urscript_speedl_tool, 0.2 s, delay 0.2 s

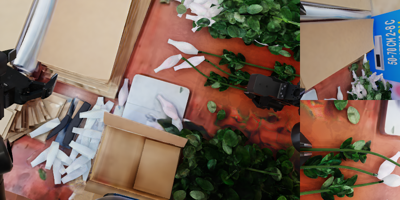R 298 979 228, -40 87 28, 27 -18 95, 7. L -257 757 245, 42 57 71, 86 1 -51, 107. Camera 1002, 0 98 20, 100 0 0

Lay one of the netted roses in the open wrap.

speedl(in_tool([0.051, 0.011, -0.099, 0.00, 0.00, 0.00]), a=5) # right
rq_move(247) # right
speedl(in_tool([0.000, 0.000, 0.000, 0.00, 0.00, 0.00]), a=5) # left
rq_move(0) # left
